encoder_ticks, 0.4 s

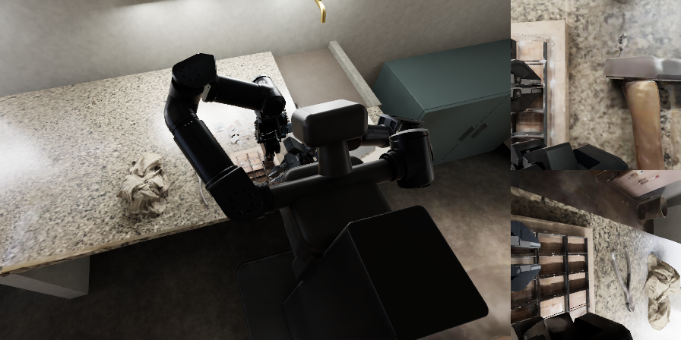R joints -37 -43 59 -149 -59 64 4, 197 62 34, -3 78 -63, 100 2 -2, 19. L joints -113 22 -112 -121 116 69 13, 284 63 34, 1 0 -100, -100 -3 -1, 4. Camera -270 266 904, 51 -14 -85, -26 -96 0
1625,1563,2719,349,1381,2773,2091,19,759,2294,778,671,3367,2834,2197,4

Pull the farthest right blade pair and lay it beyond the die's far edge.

1629,1557,2729,358,1378,2792,2087,18,712,2294,782,665,3380,2836,2165,0
